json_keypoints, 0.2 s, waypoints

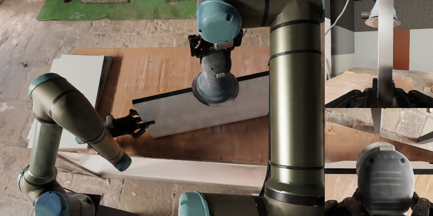R 454 -207 486, 0 0 -100, -25 97 0, 75. L 373 38 183, 25 -97 2, -97 -25 -1, 20. Camera -9 -195 1073, 43 19 -88, 11 -98 -16
{"right": {"points": [454.2, -206.9, 605.5, 465.9, -253.1, 485.6, 441.8, -161.2, 485.4]}, "left": {"points": [342.9, 153.8, 180.5, 354.0, 32.7, 183.1, 392.4, 42.7, 183.3]}}

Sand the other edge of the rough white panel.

{"right": {"points": [457.8, -223.7, 605.5, 464.6, -250.8, 485.6, 450.6, -197.7, 485.4]}, "left": {"points": [342.9, 153.8, 180.5, 363.5, 35.2, 183.1, 382.9, 40.2, 183.2]}}
